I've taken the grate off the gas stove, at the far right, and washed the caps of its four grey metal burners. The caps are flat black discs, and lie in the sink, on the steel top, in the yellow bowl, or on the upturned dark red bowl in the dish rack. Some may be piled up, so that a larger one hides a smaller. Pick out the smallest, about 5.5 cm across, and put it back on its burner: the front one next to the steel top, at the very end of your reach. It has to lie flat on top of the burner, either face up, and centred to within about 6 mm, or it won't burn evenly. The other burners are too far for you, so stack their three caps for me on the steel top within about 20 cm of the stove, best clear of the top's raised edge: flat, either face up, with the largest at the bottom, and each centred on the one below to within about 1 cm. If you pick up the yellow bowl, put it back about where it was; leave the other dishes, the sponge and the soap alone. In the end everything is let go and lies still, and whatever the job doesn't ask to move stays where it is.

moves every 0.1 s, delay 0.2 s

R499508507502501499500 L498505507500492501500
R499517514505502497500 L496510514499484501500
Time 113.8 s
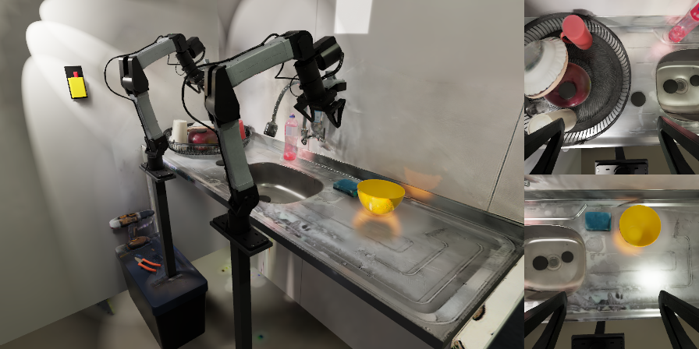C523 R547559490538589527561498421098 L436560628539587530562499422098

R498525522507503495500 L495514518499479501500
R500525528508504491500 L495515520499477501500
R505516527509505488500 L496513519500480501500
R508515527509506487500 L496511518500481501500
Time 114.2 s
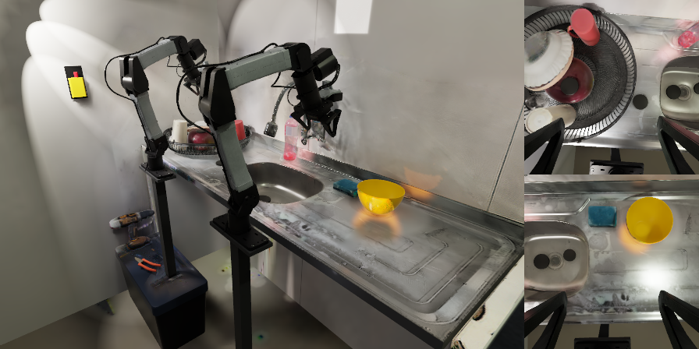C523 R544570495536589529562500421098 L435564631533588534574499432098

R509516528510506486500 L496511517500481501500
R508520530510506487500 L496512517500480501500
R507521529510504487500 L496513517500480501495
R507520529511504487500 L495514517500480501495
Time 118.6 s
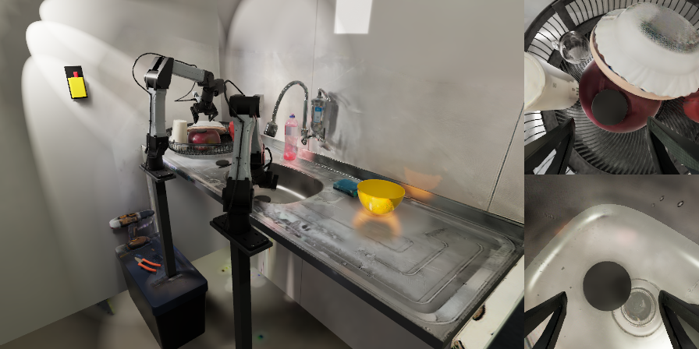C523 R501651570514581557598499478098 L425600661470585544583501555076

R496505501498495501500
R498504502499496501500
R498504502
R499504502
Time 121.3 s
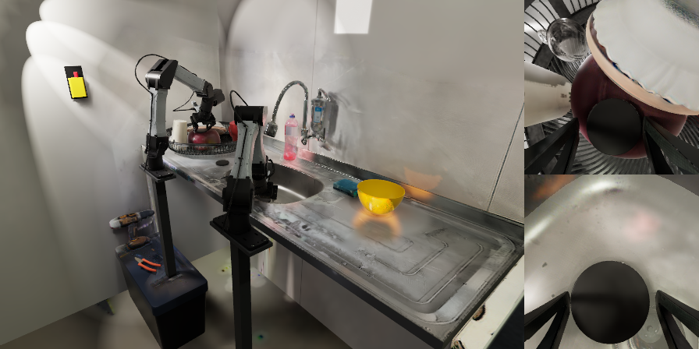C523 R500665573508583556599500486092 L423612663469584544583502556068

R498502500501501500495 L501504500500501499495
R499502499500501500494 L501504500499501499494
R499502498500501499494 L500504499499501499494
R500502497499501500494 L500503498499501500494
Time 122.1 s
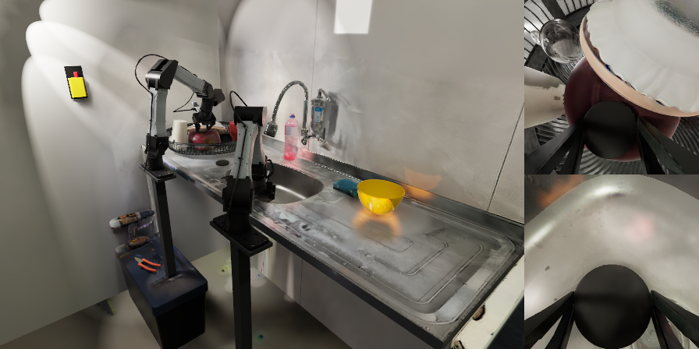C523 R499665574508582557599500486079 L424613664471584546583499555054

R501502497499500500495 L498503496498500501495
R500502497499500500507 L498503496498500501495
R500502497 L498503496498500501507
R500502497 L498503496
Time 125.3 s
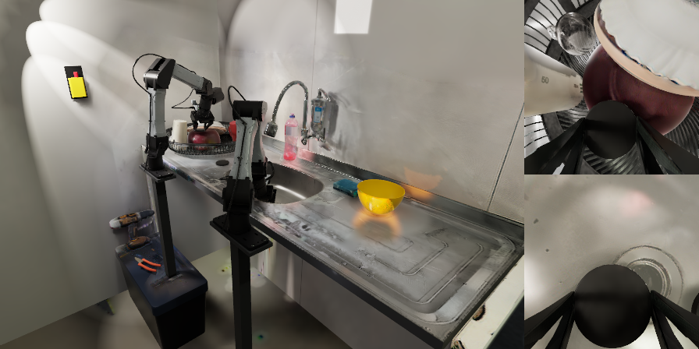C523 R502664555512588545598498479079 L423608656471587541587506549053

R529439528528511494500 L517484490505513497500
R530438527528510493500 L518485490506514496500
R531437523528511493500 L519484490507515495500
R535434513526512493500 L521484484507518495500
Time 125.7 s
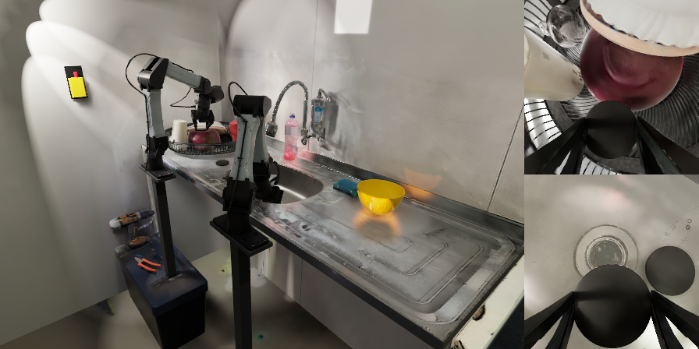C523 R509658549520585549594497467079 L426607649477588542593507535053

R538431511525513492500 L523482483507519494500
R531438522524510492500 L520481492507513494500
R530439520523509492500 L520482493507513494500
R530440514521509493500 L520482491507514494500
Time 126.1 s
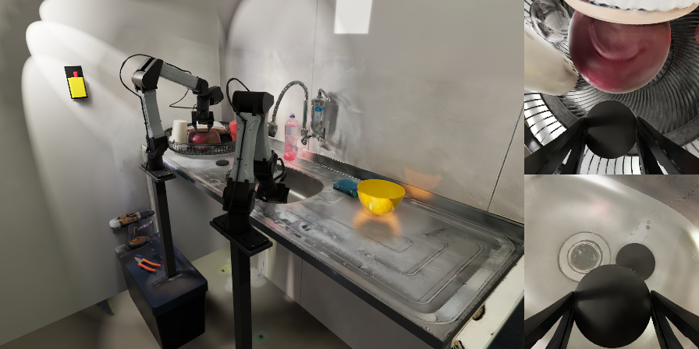C523 R516650542529580552590496456079 L429608641485588545598507518053

R535436506520511493500 L521483485507518494500
R538432504520512493500 L522480484507519494500
R536434502518512493500 L523479484507519493500
R534438498515511493500 L523480484507519493500
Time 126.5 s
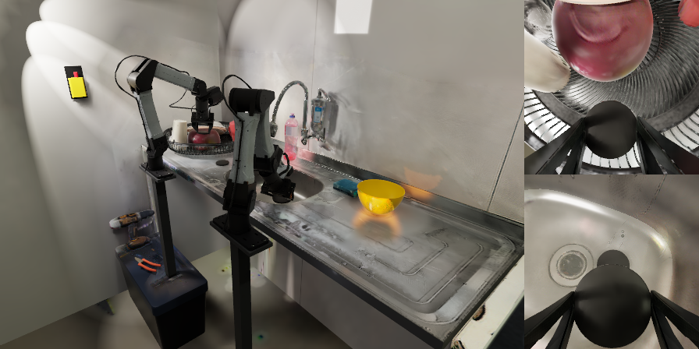C523 R523642538536577553585497447079 L431608635493589546600507503053

R533441495514511494500 L521481484507518493500
R534442493513511494500 L521481484507518493500
R534442491512511494500 L521480484507519493500
R533442491512511494500 L521480484507519493500
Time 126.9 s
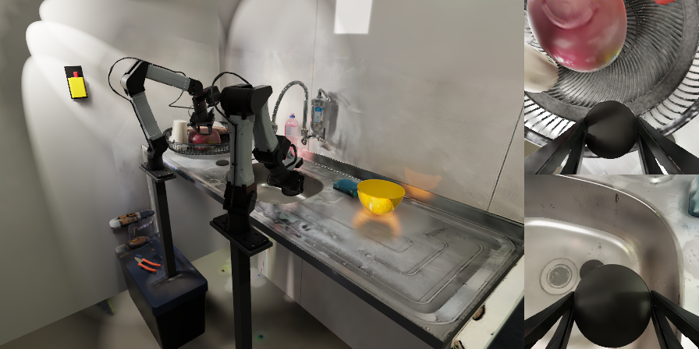C523 R531632531543575550578497437079 L434606628502588547599506484053

R534440492512511493500 L521481483506519492500
R537438493512511492500 L521482483506519492500
R538436493513511492500 L521483482506519492500
R538438491512511491500 L521484482505519492500
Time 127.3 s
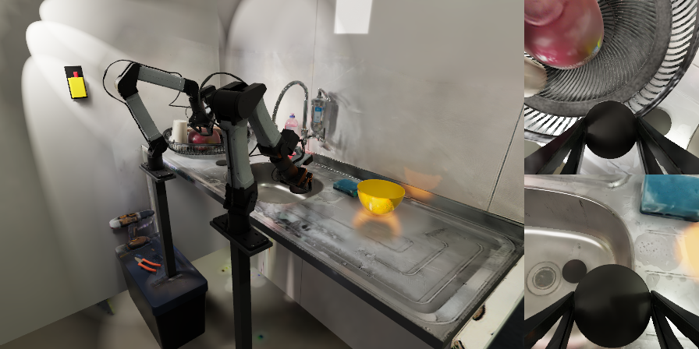C523 R538625521548577543570496428079 L436606620512588546594505466053

R537440488512511491500 L521485482505519492500
R537442487511510491500 L521485482505519491500
R537444485511510491500 L522487481505519491500
R537445484511510490500 L522488481505519491500
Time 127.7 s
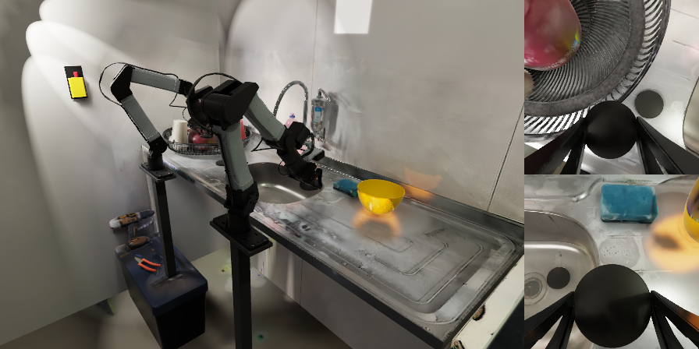C523 R546618511553578534558496419079 L438606613520588542585505448053

R536447484511509489500 L522488481504519490500
R537449483511509488500 L522489481504519490500
R538450482510509488500 L522490481504519490500
R539450481510509487500 L523490480503519490500
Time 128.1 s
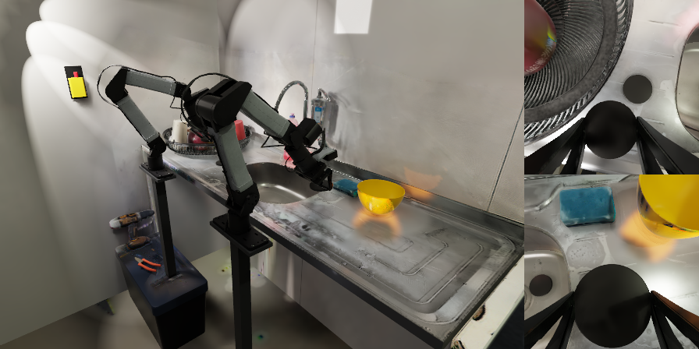C523 R553615499555580525545497411079 L439608606528589537574504433053

R539452480509509486500 L523492480503519489500
R539454478509508486500 L523492479503519489500
R539456477508508486500 L523493479503519489500
R541458476508508485500 L523493479502519488500
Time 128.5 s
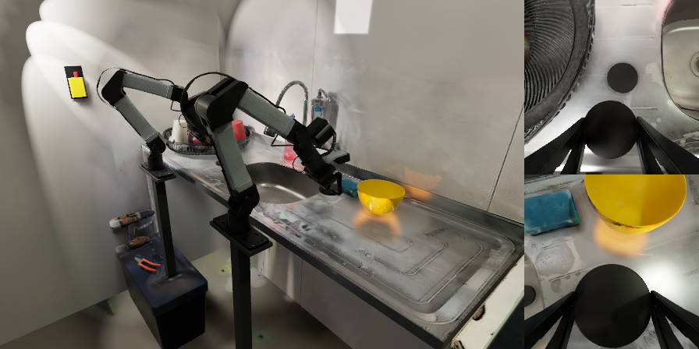C523 R559613487556581516531497405079 L441612599534589530560504420053

R542461476507508485500 L523494479502519488500
R542464476506508485500 L523494478502519488500
R543465475505508485500 L523494477502520488500
R544465473504508484500 L523495476501520488500
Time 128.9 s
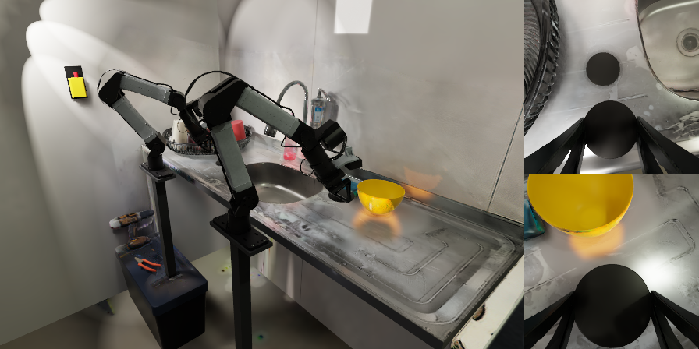C523 R564614474556583508517498402079 L441617592539589522544503410053

R545464472504508484500 L523496477501519488500
R546466470504507484500 L523498476500519488500
R547466470503507483500 L523499476500519487500
R548467469502507482500 L523500475500519487500
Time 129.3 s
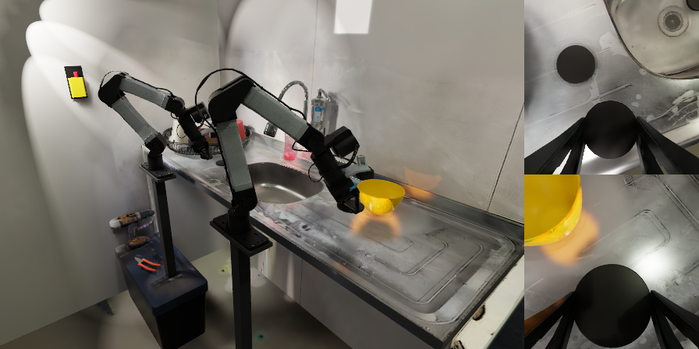C523 R568616462553585500504498400079 L441623585542590514526502404053

R549467469502507482500 L523501478500517487500
R550467467501507482500 L524500480500515487500
R551467465500507481500 L525501483500513487500
R551469464500507481500 L525499486499510487500
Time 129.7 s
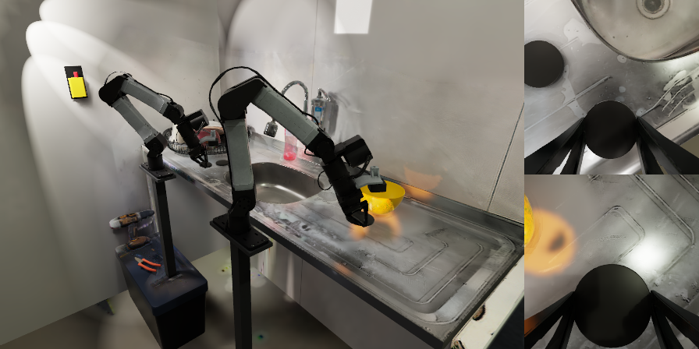C523 R572620450549587494492498400079 L440630579543590505510501400053

R551471462499506482500 L526498490499507487500
R551472462499506482500 L527496493499504486500
R552473461498506482500 L527494494499503486500
R551474460498506482500 L521497494499502489500
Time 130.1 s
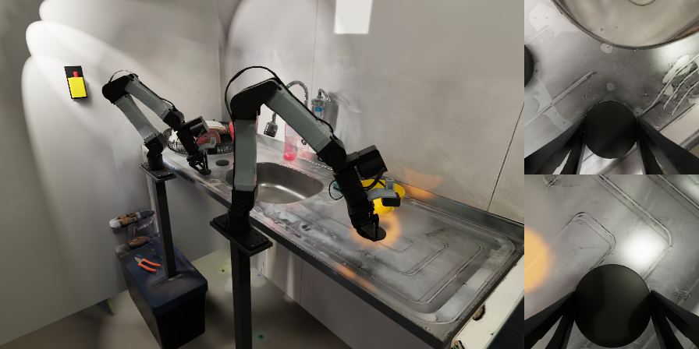C523 R577624438546588489481498402079 L441635577545589502503501400053

R549474462497505483500 L516498495500502492500
R549477461497505483500 L513496495499502493500
R548479462497505483500 L509496495499502495500
R545476468496504482500 L506496495499501496500
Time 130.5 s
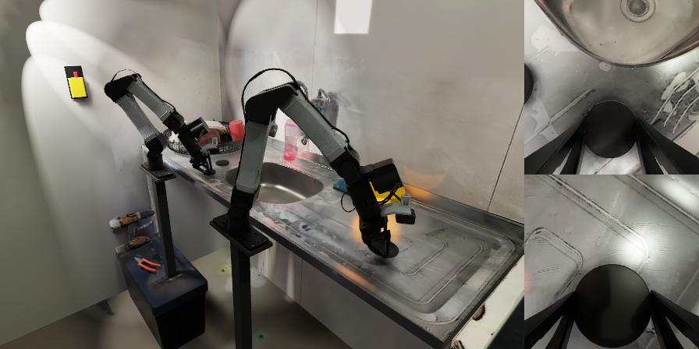C523 R582629427543589485471498404079 L445635577552586502502501400053

R543478472496503482500 L505496495499501497500
R542477475496502482500 L505497495
R543478476495502482500 L505497495
R540479479495501482500 L505497495
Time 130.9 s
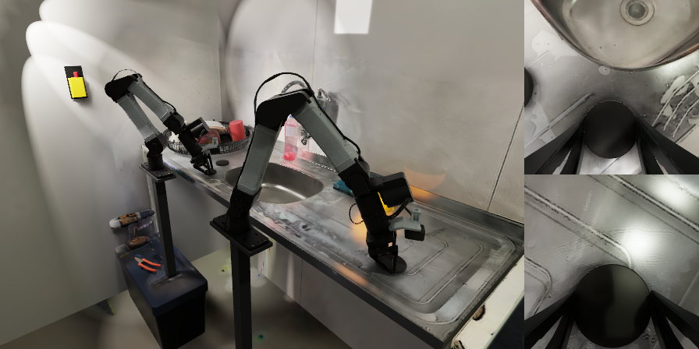C523 R584634420541590484466498406079 L445635577552585501502501400053

R534482485496500484500 L505496495
R530484488497500486500 L505496496
R527487490497500487500 L505496496
R525488491497500488500 L505496495
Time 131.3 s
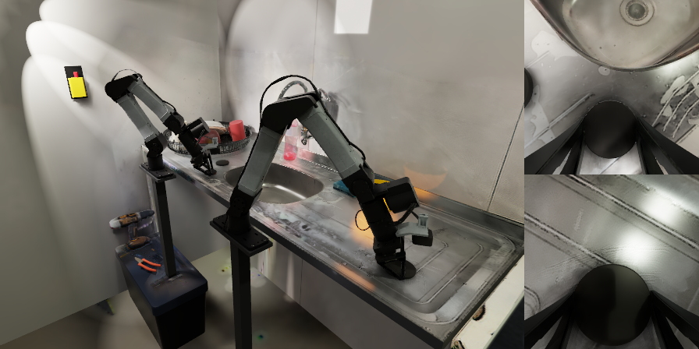C523 R588635417545587482465499406079 L445635577553585501502501400053

R522490491497500489500 L505496496
R520493492497500490500 L504497497
R518496493497500491500 L503498499
R516497493497500492500 L502498499
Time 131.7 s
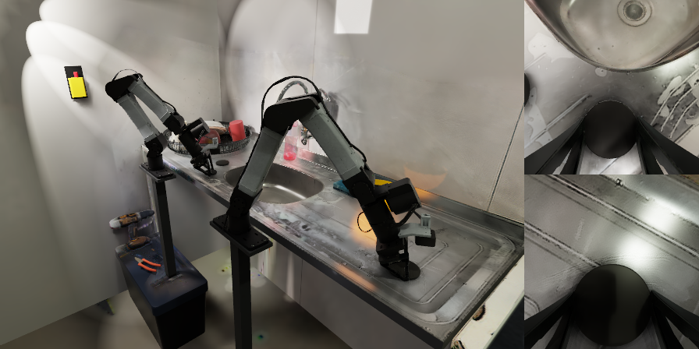C523 R591635417548586482465500406079 L446635576553585501500501400053

R514497494498500493500 L502499499
R511497495498500494500 L501499499
R510497495498500495500 L501498499
R510497495498500495500
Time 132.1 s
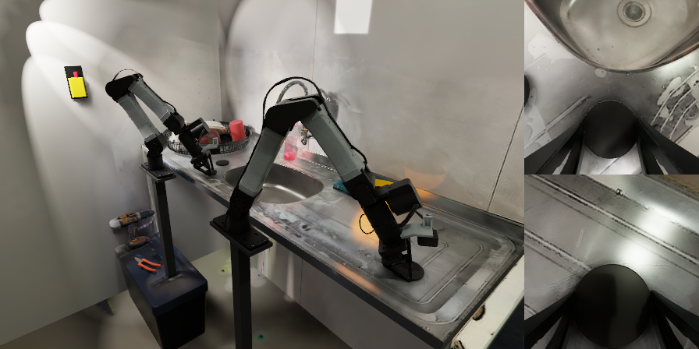C523 R592635416550584481465500406079 L446635576553585501501500400053

R509497495498500495500
R510497495498500495500
R509497495498500495500
R509497495498500495500
R509497495498500495519 L501499500500500500520
R509497495498500495519 L501499500500500500520
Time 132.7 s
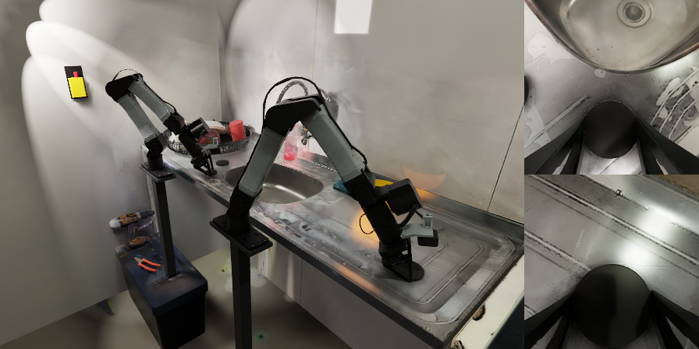C523 R592635416550584481465500406079 L446635575553585500501500400053

R509497496498499495511 L501499501501500500512
R508497497499499496500 L501499502
R508497497499499496500 L501499502
R507497497499499497500 L501499502
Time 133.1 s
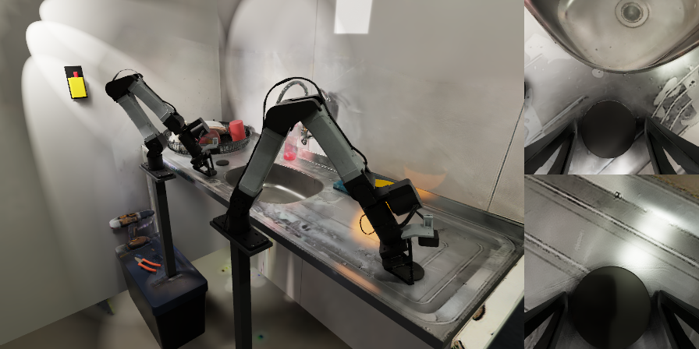C523 R593635416551584480464500407097 L446635575553585499500499400072

R506497498499499497500 L501499502
R505497498499499497500 L501499502
R505487498 L501489501
R504478499 L501478501
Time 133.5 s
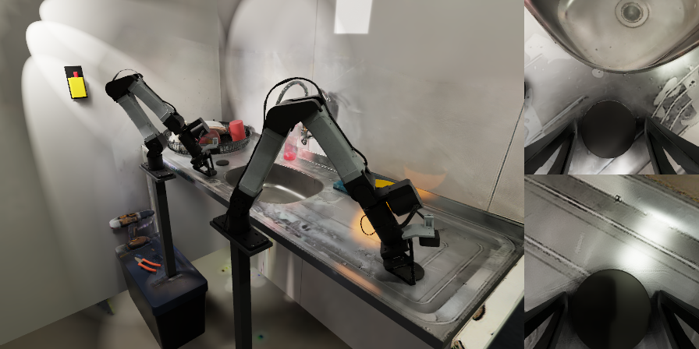C523 R594635415552583480464500407097 L446635575553585499500499400072

R499471509499496497500 L501466508500498499500
R495465518499493497500 L503458515500495498500
R492461529498488495500 L499461524500493500500
R494457537498485491500 L494467529500491503500
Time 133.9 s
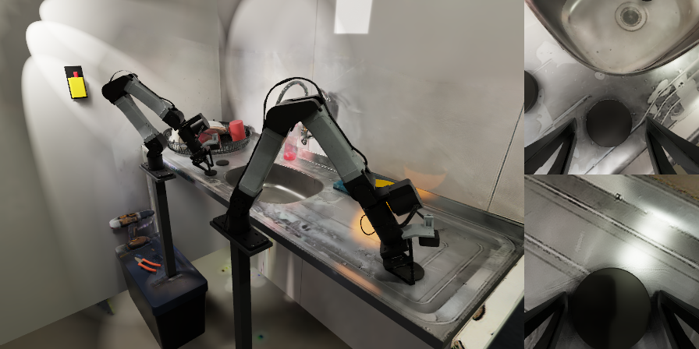C523 R591635417550585481465499406097 L447627577554584501503499400072

R497457542498483488500 L490471530500492504500
R499458543498483487500 L490471528500492503500
R500460542499483486500 L490469527500493501500
R501460542499483485500 L490467527500493500500
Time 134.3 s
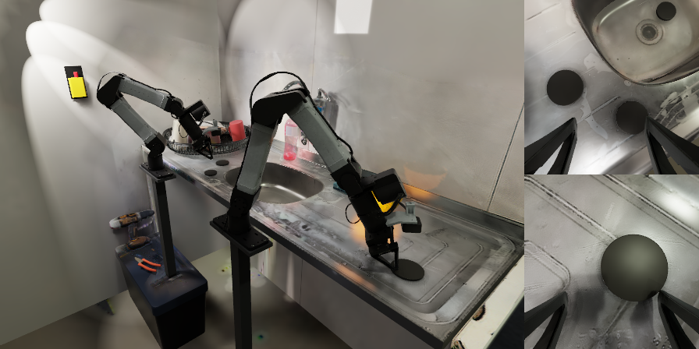C523 R583631429550585488479499402097 L445617587551586509516500401072

R501460542499483485500 L490466527499493500500
R502460543499483484500 L490465526499493500500
R503461543500484484500 L490466525499493500500
R502463544501484484500 L489468525499493500500
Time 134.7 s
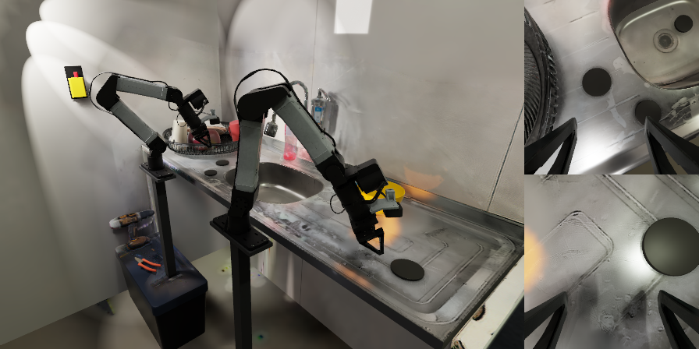C523 R577628442553585497494499400097 L442606597549586515529500404072

R501464544501485485500 L488469525500493500500
R500464544501485485500 L488468526500493499500
R500465544502485485500 L488467526500494499500
R498466544502486485500 L488467526500493498500
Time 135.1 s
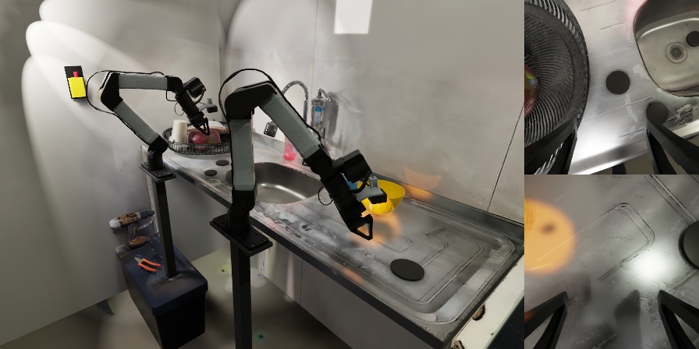C523 R572626455556583505509500400097 L438597607546586520540500408072

R496468545503486486500 L488468525500494498500
R496469545503486486500 L487468525500494498500
R496469544504487486500 L487468525500494498500
R494470543505487486500 L487467525501494497500
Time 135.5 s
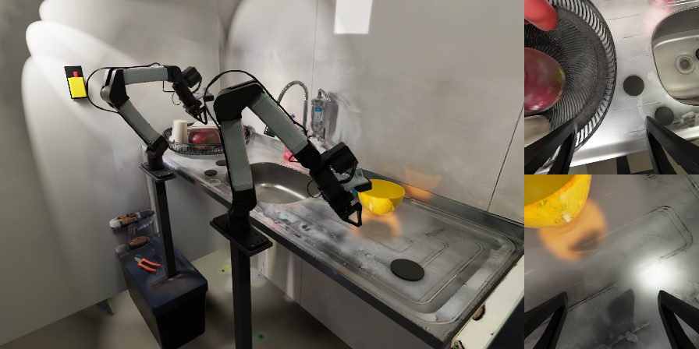C523 R566624468557581514525500403097 L433587616543586526551500414072

R493470543505487486495 L492478515501497498500
R493469543506488485495 L497487506
R493469544507488485500 L501495500500503498500
R492470543508488485500 L503496500500503498500
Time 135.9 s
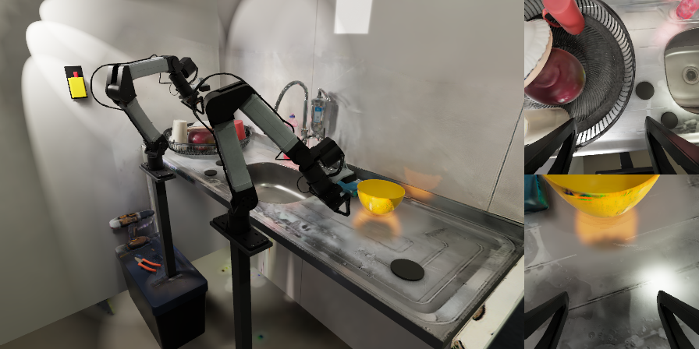C523 R558623481555580524541499409093 L429580623541586529558500418072

R491470542509487485500 L504494502501502497500
R490470542510486485500 L504494503502502497500
R488469542511485485500 L503493503502501497500
R486469543512484485500 L503494503502501498500
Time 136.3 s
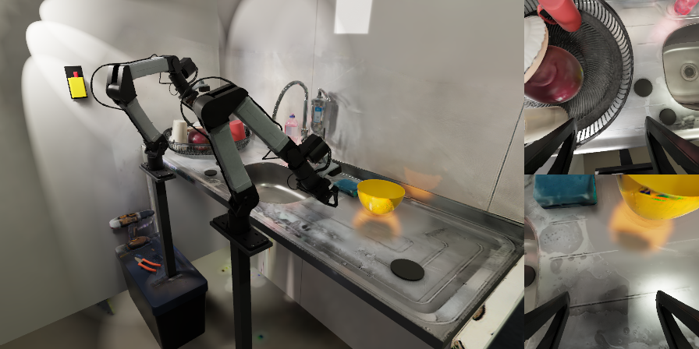C523 R550623493553577535555499417092 L429580622542587527556499417072

R484469543514482484495 L502496503
R481469544516480485495 L502498503
R479469545517478485500 L501499502
R478467546518476485500 L501500502
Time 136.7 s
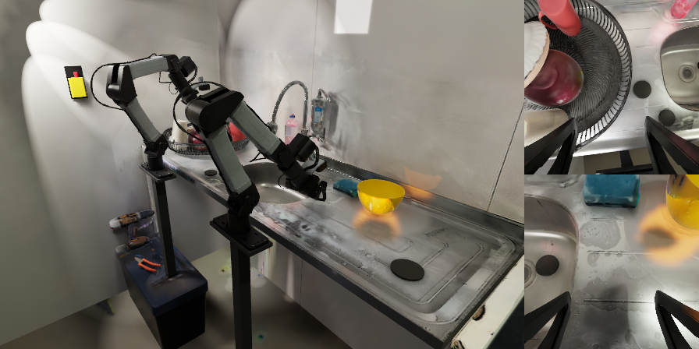C523 R541624502550573547569500427088 L430579622543586528555499417072

R476467546519475485500
R475467546519475485500
R474468546520475486500
R473469547520476487500
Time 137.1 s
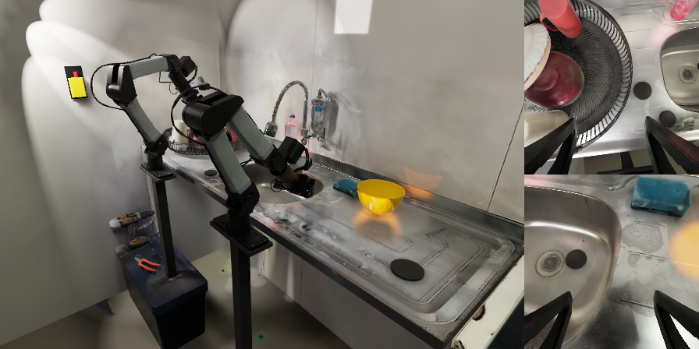C523 R531625511539567563583503445088 L430578623544585528555499417072

R474474546519478488500
R474476547518479489500
R480480548515485490495
R485482549512491491495
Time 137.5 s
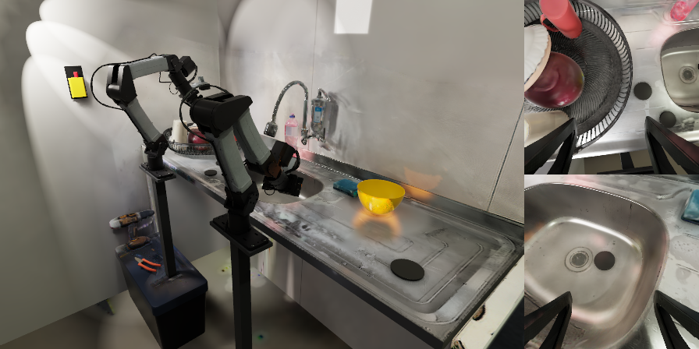C523 R519628520525563574594504465088 L430578623544585529555499417072

R497487549507501493500
R510488549503511495500
R523488547501519496500
R527491541499523498500
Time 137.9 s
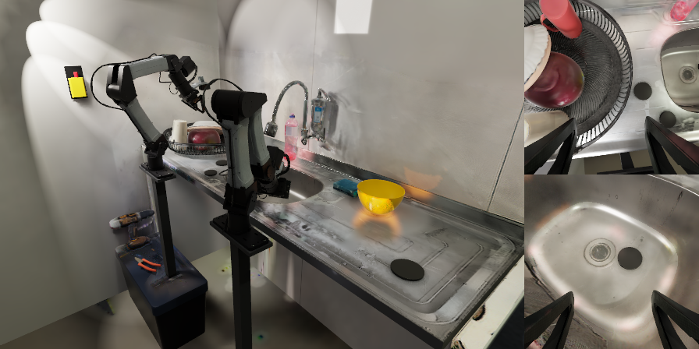C523 R511636529518568571597502474083 L430578623544585529555499417072

R526499531496525501500
R524504525493526503500
R523506522492526505500
R523507520493526506500
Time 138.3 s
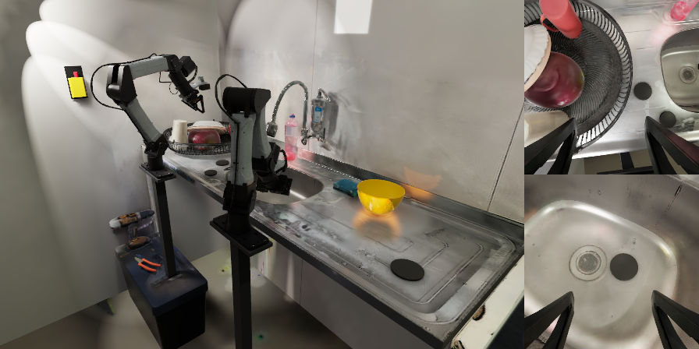C523 R517641539530576558590498456083 L430578623544585529555499417072

R521507518494525507500
R518507515495523507500
R514503514497519506500
R512499513499515504500
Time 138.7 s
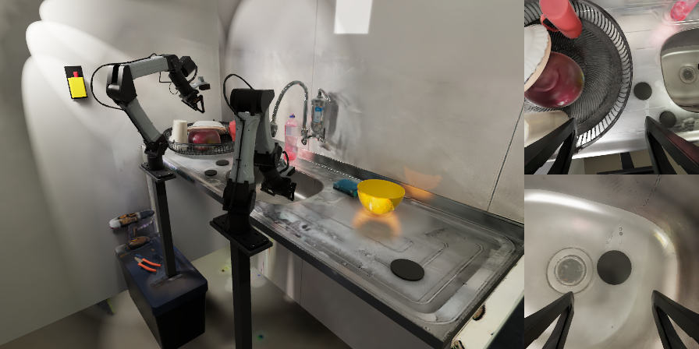C523 R522648542535585540578497438083 L430578623544585529555499417072

R511497512501512502500
R510495513503510501500
R509493515504509500500
R510491517505508500500
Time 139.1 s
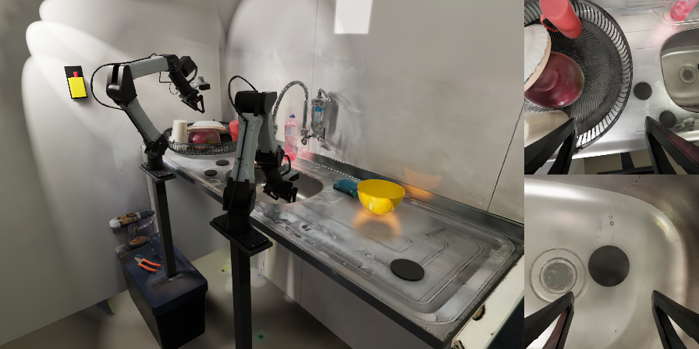C523 R523654542533590529571496430083 L430579623544585528555499417072

R511490519505508499500
R512490519505507499500
R511489517505506499500
R510486516506505498500
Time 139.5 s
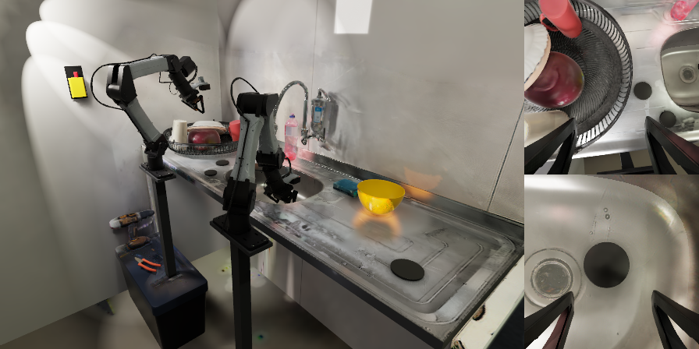C523 R523656543533591525568496427083 L430579623544585528555499417072

R509484516507504497500
R509483517507504497500
R509483517507503497500
R509483517507503497500
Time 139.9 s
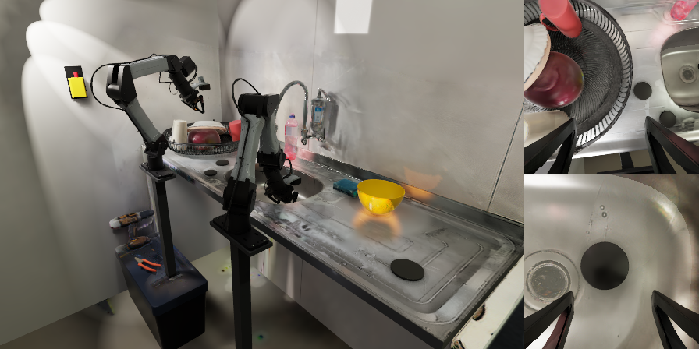C523 R524657542532592523566496425083 L430579623544585528555499417072

R508485516507502497500
R506487512506502498500
R505489509505501498500
R504490508504500498500
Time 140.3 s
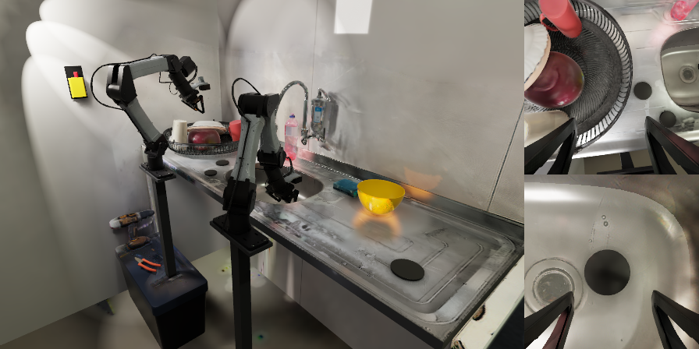C523 R525656545534591525565497424083 L430579623544585528555499417072

R503491507503500498500
R502493506
R501496503
hold
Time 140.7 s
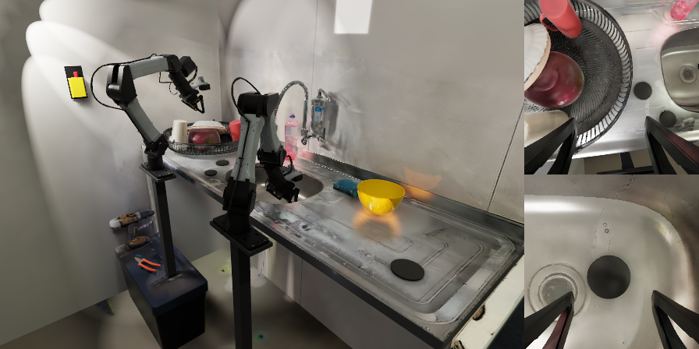C523 R526653546536589528564498423083 L430579623544585528555499417072

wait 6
R501509502
R504517505
R505523507500500501495
R504529505499500501495
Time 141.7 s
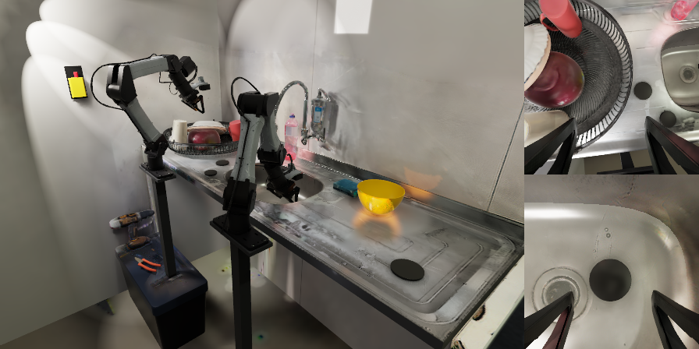C523 R527653548536589529564499423083 L430579623544585528555499417072

R503530500498500501495
R501522499
R501519500
R501517501
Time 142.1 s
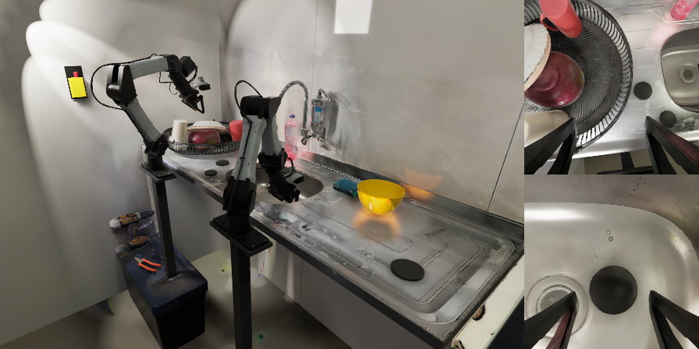C523 R528659549536589529564499423077 L430579623544585528555499417072

R501520499
R500522497
R500522496
R500522496
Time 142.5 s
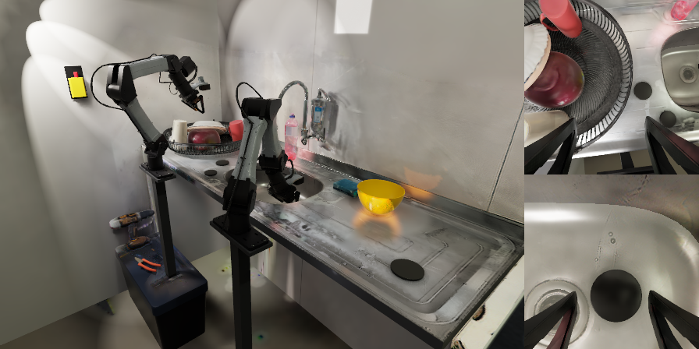C523 R528660550537588530564500423077 L430579623544585528555499417072

R500519496
R500516496
R500514496
R500513496498499501495
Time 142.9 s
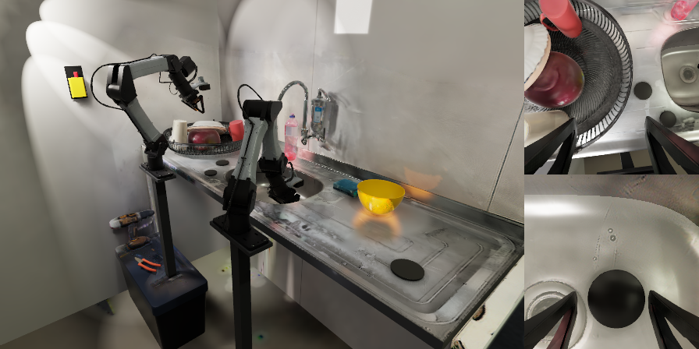C523 R528662550537588530564500423077 L430579623544585528555499417072

R499514495497499502495
R499514494497499502494
R498512494497499502494
R498508497498499501494
